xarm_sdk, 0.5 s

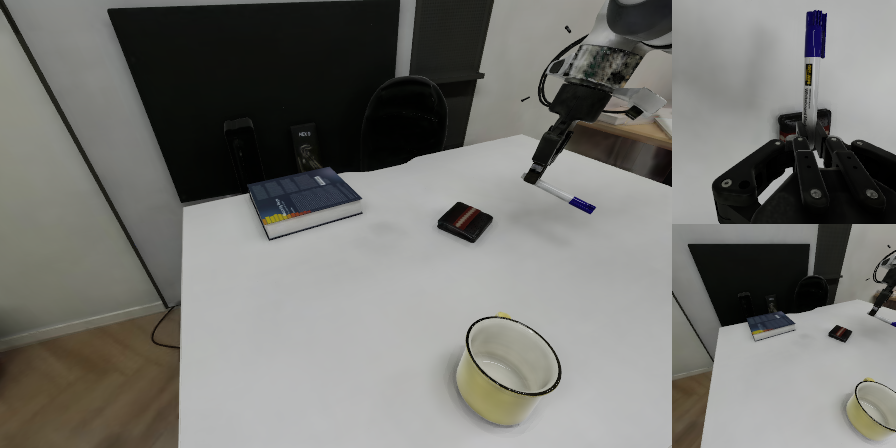R 601 0 130, 1 30 -96, -42 87 27, 15. Camera 239 541 410, 77 -27 -58, -36 -93 -4
arm.set_servo_cartesian([601.3, 0.2, 130.4, 164.5, 7.6, -156.6])
arm.set_gripper_position(142)

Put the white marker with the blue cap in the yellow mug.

arm.set_servo_cartesian([555.4, 74.2, 163.0, 162.3, 16.4, -139.0])
arm.set_gripper_position(0)
